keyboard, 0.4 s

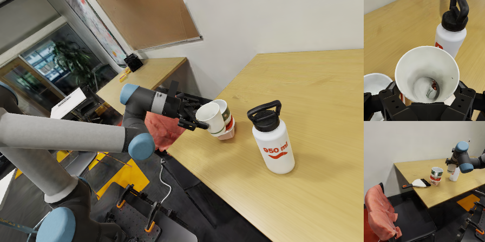R -119 388 486, 69 71 -11, -15 -1 -99, 80. Camera 628, -32 56 76, 87 50 0

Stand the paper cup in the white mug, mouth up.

> d3 r32 w73 q1
